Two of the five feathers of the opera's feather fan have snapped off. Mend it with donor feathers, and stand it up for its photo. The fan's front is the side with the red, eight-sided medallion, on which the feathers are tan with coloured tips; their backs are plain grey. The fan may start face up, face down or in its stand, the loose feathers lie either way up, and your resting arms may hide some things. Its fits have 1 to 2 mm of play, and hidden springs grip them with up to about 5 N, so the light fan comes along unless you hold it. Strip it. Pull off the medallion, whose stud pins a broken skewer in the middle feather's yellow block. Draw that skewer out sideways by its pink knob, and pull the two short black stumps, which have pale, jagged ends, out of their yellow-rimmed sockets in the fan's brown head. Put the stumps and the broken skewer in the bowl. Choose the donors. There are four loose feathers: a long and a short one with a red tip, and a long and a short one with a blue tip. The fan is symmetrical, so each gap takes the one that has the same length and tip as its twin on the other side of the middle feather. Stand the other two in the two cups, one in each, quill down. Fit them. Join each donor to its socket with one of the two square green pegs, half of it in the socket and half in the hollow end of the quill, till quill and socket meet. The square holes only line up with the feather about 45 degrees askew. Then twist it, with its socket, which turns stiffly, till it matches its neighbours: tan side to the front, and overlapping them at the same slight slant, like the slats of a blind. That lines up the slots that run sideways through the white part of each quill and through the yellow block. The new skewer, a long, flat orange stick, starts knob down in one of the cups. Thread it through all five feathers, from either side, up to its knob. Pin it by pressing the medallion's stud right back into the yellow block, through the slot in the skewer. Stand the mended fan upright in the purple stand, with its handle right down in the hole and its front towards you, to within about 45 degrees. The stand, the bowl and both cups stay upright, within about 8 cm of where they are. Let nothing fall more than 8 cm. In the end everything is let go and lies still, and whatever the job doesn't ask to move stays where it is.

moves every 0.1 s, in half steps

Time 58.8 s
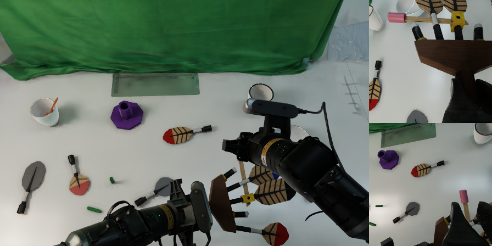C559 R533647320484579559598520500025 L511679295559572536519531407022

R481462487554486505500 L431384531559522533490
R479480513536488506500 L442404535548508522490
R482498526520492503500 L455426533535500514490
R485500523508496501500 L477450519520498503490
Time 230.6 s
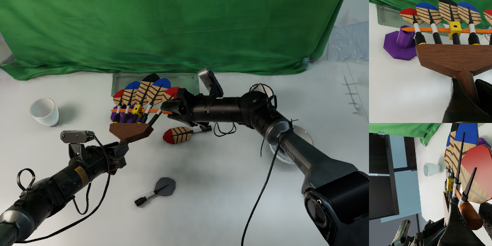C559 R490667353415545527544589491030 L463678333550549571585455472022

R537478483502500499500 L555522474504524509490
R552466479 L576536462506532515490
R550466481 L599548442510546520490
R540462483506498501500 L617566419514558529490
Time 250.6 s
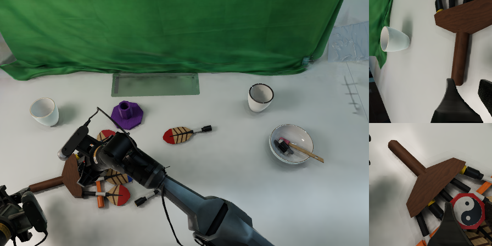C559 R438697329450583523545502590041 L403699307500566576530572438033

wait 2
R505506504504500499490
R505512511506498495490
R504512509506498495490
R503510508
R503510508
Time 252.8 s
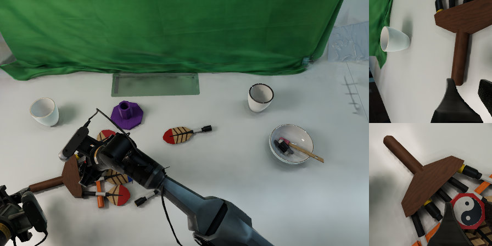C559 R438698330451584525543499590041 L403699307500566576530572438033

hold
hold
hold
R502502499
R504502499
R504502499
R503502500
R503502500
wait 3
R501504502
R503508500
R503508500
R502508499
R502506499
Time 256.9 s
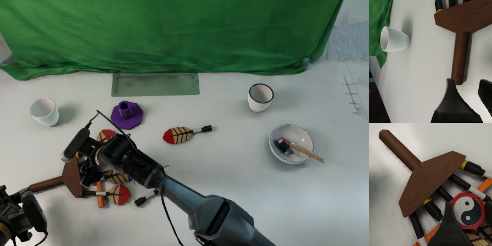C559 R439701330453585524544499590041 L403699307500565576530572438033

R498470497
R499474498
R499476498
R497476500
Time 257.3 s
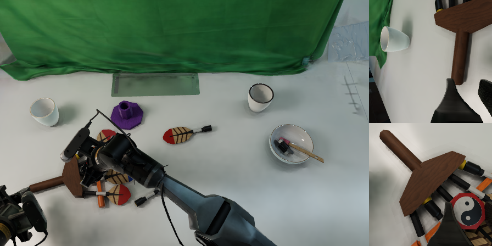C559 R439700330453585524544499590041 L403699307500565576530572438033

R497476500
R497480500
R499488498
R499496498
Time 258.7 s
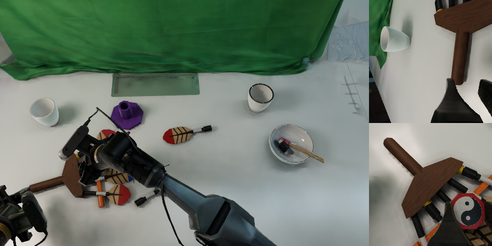C559 R438698331451583525543499590041 L403699307499565576530572438033

R503514498
R504514499
R504514499
R504514499
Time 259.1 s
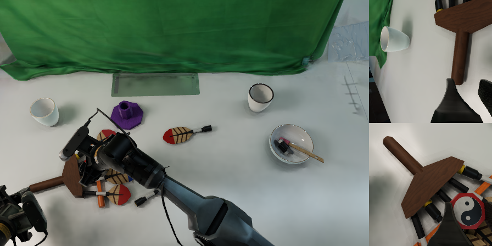C559 R438699331451583525543499590041 L403699307499565576530572438033

R504514499
R504514499
R504518499
R501522502500500497490
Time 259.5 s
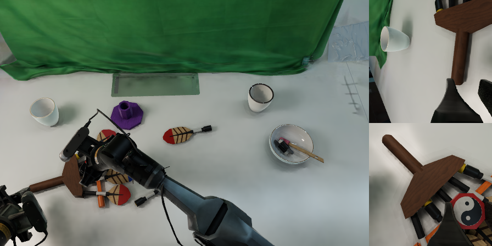C559 R438699331451584525543499590041 L403699307499565576530572438033

R501520502
R501518502
R503518500
R503518500
R503518500
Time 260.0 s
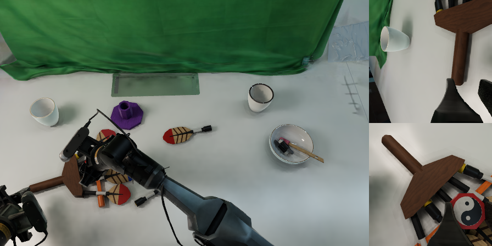C559 R438700331451583525543499590041 L403699307499565576530572438033

R502516499
R502516499
R503516498
R503514498
R503506498
R505498496498500497490
R508490497
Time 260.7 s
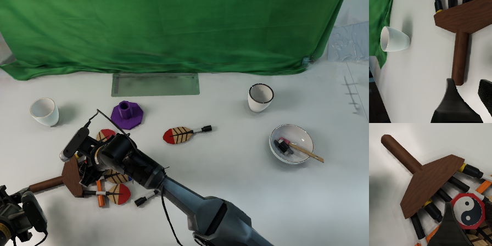C559 R438701331452584524543499590041 L403699307499565576530572438033

R508482497
R503470498
R502468499
R500468500
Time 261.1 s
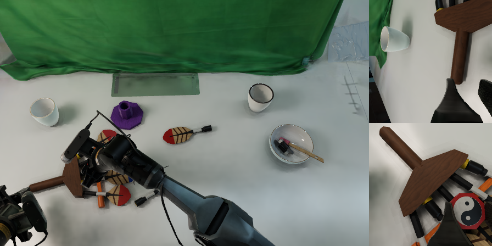C559 R439702330453585523543499590041 L403699307499565576530572438033

R500468500
R500468500
R500468500
R498470501
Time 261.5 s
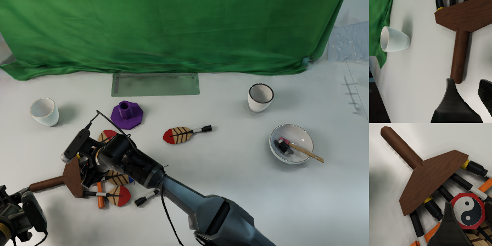C559 R439701330453585523543499590041 L403699307499565576530572438033

R498474501
R498484501
R498494501
hold
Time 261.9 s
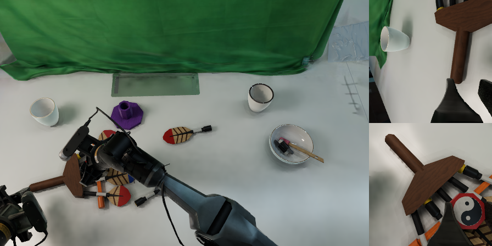C559 R439698330452585524543499590041 L403699307499565576530572438033

hold
hold
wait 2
R498504501
R500508503
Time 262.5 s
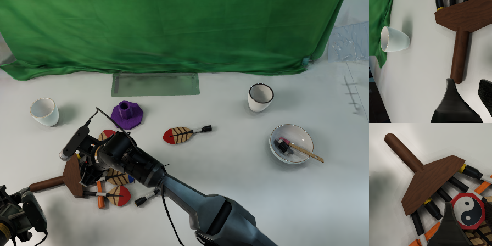C559 R439698330452585524543499590041 L403699307499565576530572438033

R501508502
R501510502
R501512502
R501512502
R501514502
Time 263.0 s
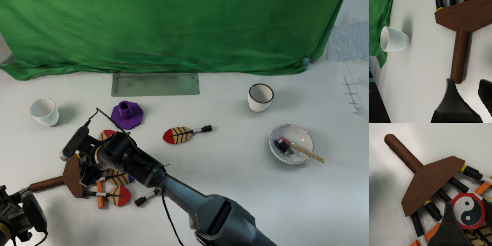C559 R439698330452584524543498590041 L403699307499565576530572438033

R503514500
R506514498
R506516498
R506520498497502500490
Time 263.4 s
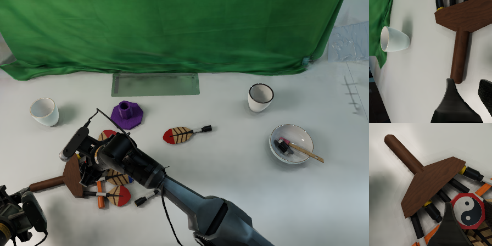C559 R439699330451584525543498590041 L403699308499565576530572438033

R503524500496504498490
R503520500
R504520502
R504520499
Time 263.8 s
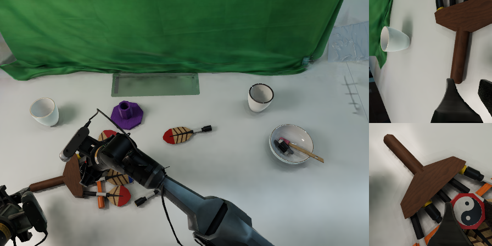C559 R438699331451584525543499590041 L403699308499565576530572438033

R504520499
R504518499
R504518499
R504518499
R504518499
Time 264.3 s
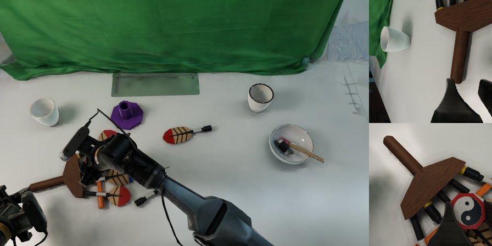C559 R438699331451583525544499590041 L403699308499565576530572438033

R504516499
R504516499
R504516499
R504514499
R504514499
R504514499
R506506498
R506498495499498496490
R508492494498496494490
R508486494498496494490
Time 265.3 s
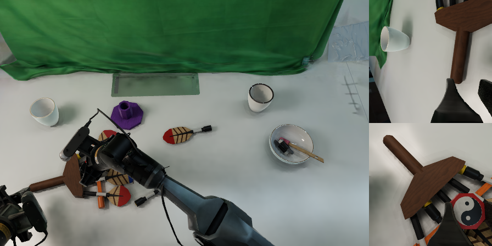C559 R439700330452584524544499590041 L403699308499565576530572438033

R508488494
R502482499
R497470500
R496470501
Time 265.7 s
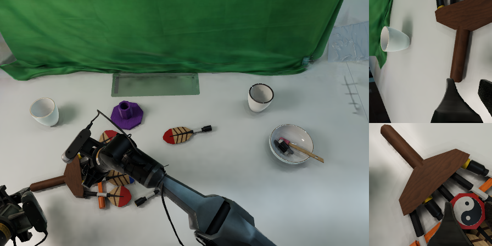C559 R440702330454586523544499590041 L403699308499565576530572438033

R496470501
R497470500
R496470501
R496472501
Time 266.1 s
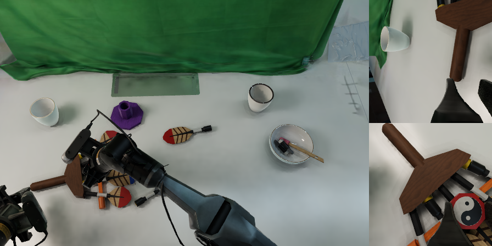C559 R440701330455586522543499590041 L403699308499565576530572438033

R494474502
R496480501
R497490502
hold
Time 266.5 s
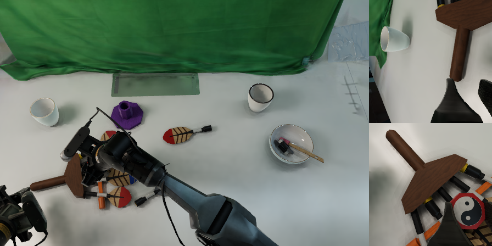C559 R440699330453585523543499590041 L403699308499565576530572438033

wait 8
R501502502502504503490
R498502501500502500490
hold
R500504500
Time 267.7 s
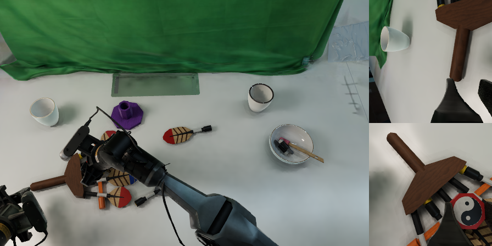C559 R440698330453585524543499590041 L403699308499565576530572438033

hold
R500504500
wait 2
R502504499501504502490
R498504501500506500490
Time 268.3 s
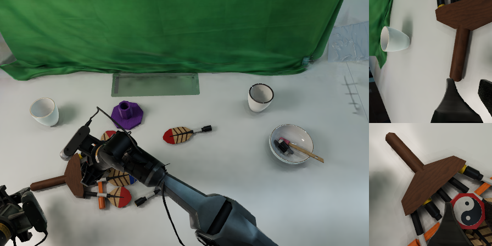C559 R440698330453585524544499590041 L403699308499565576530572438033

hold
hold
R499496498
R498496497
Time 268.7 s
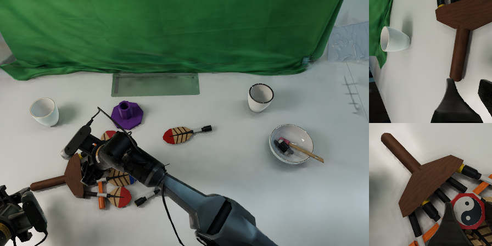C559 R440699331454585525546499589041 L403699308499565576530572438033

R498498497
hold
hold
R503502498
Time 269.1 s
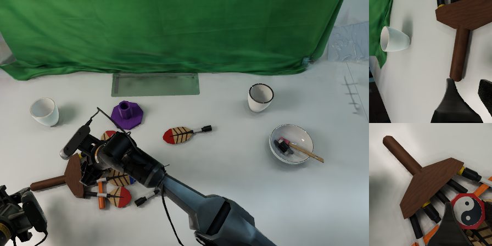C559 R440698331453585525546499589041 L403699308499565576530572438033

R503502498
hold
hold
hold
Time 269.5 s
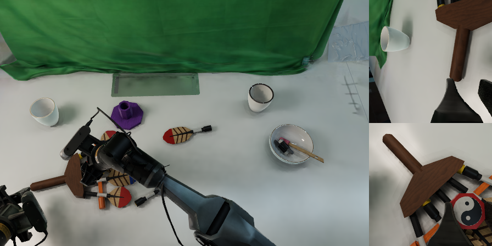C559 R440699331454585525546499589041 L403699308499565576530572438033

hold
hold
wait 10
R502502499
R503506498
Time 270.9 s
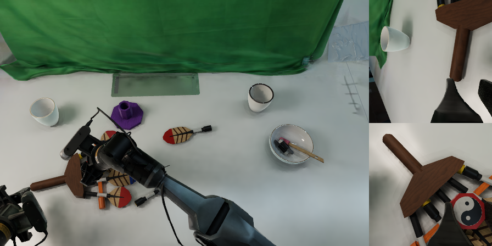C559 R440699331454585525546499589041 L403698308499565576530572438033

R503506498
R503506498
R502506499
R502506499
